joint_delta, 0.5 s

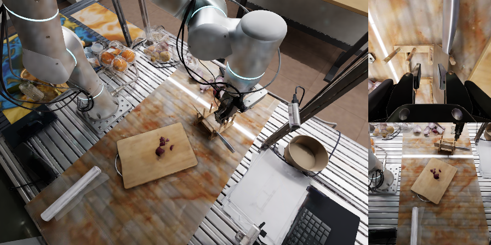R joints 37 -25 0 103 0 38 49, 552 289 144, 0 0 -100, -21 -98 0, 28. Camera 658 -83 790, -31 34 -89, 75 67 0

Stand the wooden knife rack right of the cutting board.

R500474499512501536499499
